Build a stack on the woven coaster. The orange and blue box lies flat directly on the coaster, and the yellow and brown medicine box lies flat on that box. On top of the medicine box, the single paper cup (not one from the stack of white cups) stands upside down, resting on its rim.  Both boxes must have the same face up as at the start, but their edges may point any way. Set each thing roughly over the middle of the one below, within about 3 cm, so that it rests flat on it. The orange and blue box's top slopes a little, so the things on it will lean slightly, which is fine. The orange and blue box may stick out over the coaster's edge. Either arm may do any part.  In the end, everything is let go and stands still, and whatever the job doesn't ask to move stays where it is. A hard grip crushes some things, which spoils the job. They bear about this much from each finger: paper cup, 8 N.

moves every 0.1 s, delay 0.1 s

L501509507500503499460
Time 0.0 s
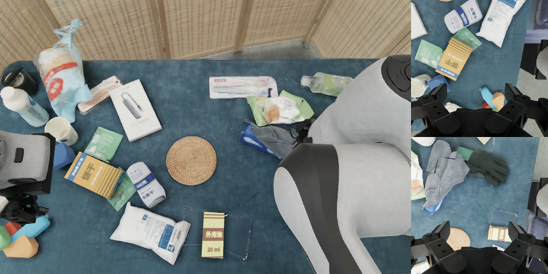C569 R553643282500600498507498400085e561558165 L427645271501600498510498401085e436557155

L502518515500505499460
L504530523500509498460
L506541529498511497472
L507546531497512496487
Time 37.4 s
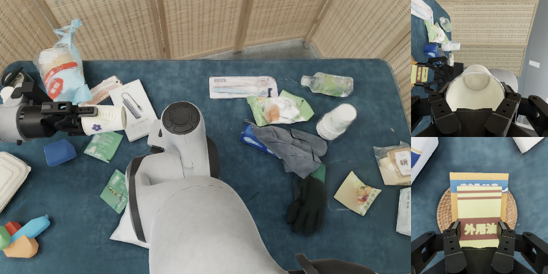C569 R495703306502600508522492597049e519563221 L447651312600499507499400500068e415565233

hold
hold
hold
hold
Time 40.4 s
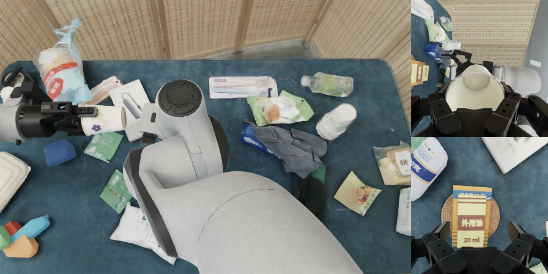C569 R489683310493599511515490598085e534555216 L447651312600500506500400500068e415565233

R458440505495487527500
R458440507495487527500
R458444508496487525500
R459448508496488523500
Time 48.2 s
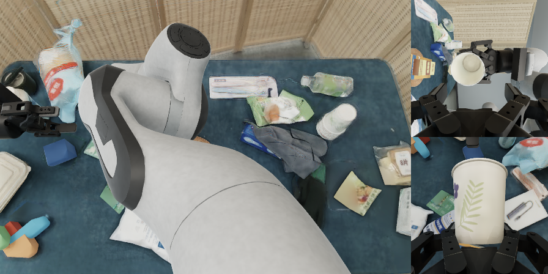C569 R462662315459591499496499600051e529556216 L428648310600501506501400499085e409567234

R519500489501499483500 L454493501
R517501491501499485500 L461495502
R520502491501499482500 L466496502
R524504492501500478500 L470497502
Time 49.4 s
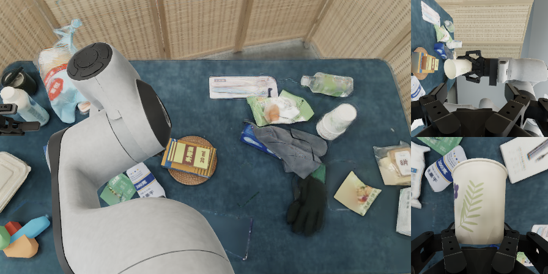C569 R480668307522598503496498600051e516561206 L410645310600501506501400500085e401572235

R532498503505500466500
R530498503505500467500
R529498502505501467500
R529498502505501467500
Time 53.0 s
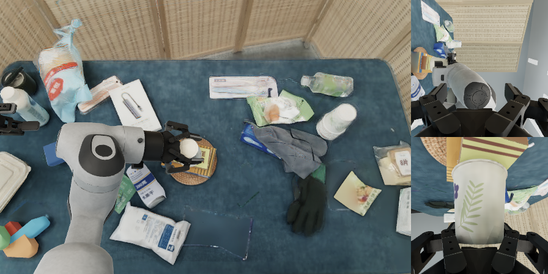C569 R503684305588546510493491599051e483599200 L409645310600500505500400500085e401572236

R500499499500500500534
R500499499500500500534
R500499500500500500522
R500499500500500500509
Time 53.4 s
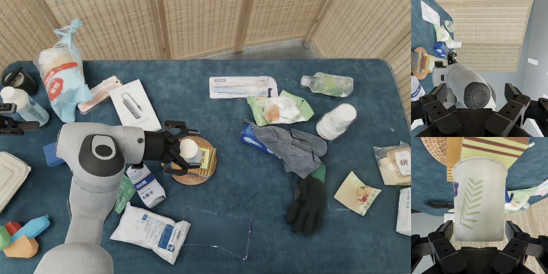C569 R503684305588546510493491599081e483599200 L409645310600500505500400500085e401572236

hold
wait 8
R495491499
R490484498
R482471498
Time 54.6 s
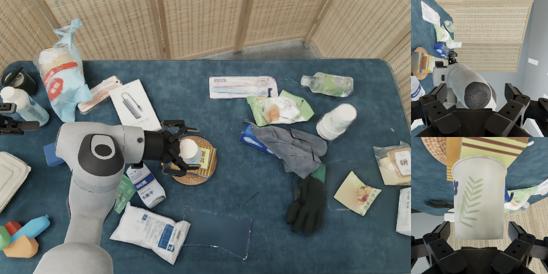C569 R502683305589545509494491599085e483599199 L409645310600500506500400500085e401572235

R476462497
R473455497
R472452497
R473452497498498501500
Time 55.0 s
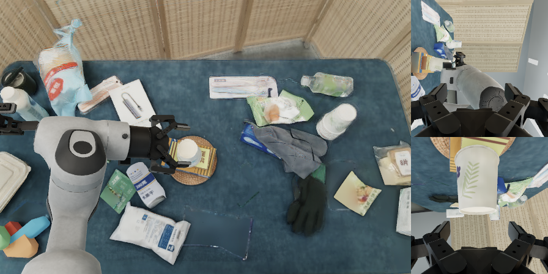C569 R496673304589545509495489599085e484597198 L409645310600500506500400500085e401572235

R475453498497498501500
R480461499497498501500
R484468500497498500500
R491480501497498500500
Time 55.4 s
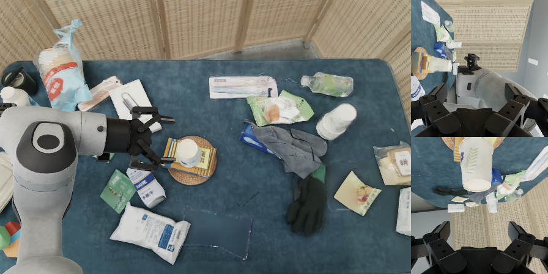C569 R487660303588546510495489599085e485594198 L409645310600500506500400500085e401572235

R497490501497498499500
R501496502497498499500
R503498503497498499500
R503498503497498499500
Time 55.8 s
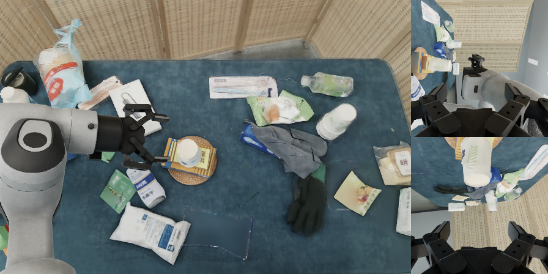C569 R485657303588546510495489599085e486593198 L409645310600500506500400500085e401572235

R503498503497498499500
R503499502
R502500501
hold
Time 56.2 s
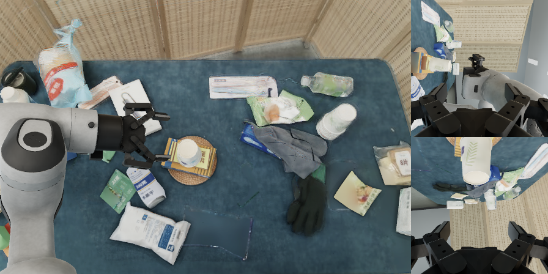C569 R486656303589545510493491599085e486593198 L409645310600500506500400500085e401572235

hold
hold
hold
hold
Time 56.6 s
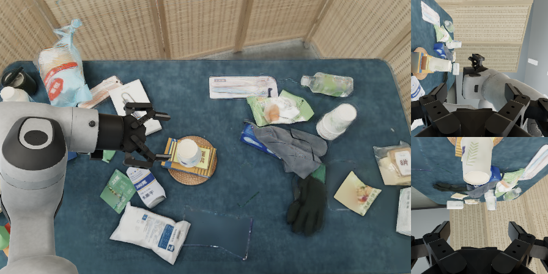C569 R486656303589545510493492599085e486592199 L409645310600500506500400500085e401572235

hold
hold
hold
hold
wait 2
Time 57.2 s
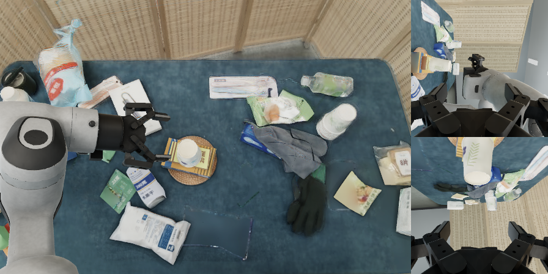C569 R486656303588546510493492599085e487592199 L409645310600500506500400500085e401572235

hold
hold
hold
hold
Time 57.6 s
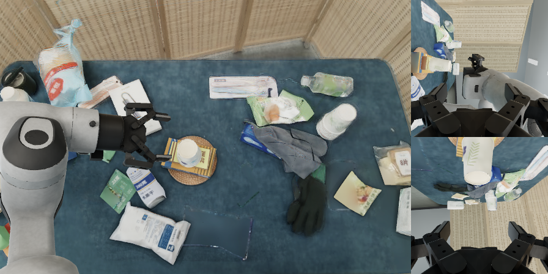C569 R486656303588546510493492599085e487592199 L409645310600500506500400500085e401572235

hold
hold
hold
hold
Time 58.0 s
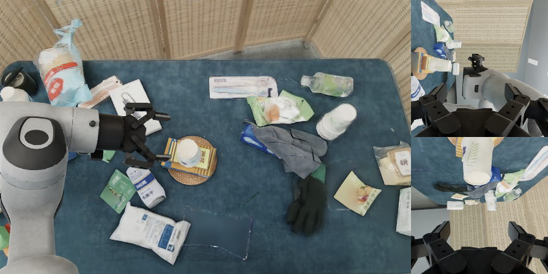C569 R486656303588546510493492599085e487592199 L409645310600500506500400500085e401572235

hold
hold
hold
hold
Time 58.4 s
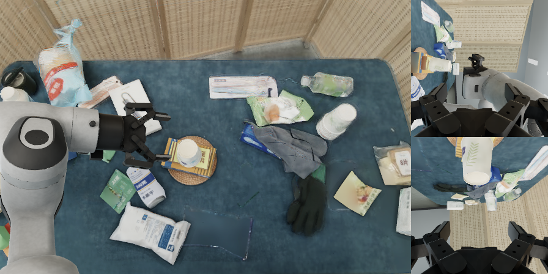C569 R486656303588546510493492599085e487592199 L409645310600500506500400500085e401572235

done
